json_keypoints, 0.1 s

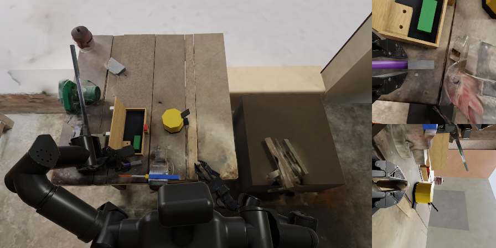R 319 -73 85, 80 59 -2, 59 -80 5, 19. L 323 289 61, 5 -26 -97, -98 -18 -1, 29. Camera 17 -13 1265, 41 0 -91, -1 -100 0
{"right": {"points": [222.5, -144.5, 88.4, 307.3, -57.4, 84.4, 330.7, -89.1, 86.5]}, "left": {"points": [316.6, 319.6, 177.0, 298.8, 284.4, 61.1, 347.3, 293.5, 61.4]}}

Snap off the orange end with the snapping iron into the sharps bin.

{"right": {"points": [223.3, -144.3, 80.7, 313.9, -65.0, 77.4, 325.8, -81.1, 78.5]}, "left": {"points": [317.0, 319.7, 177.1, 298.8, 284.4, 61.1, 348.0, 293.7, 61.3]}}
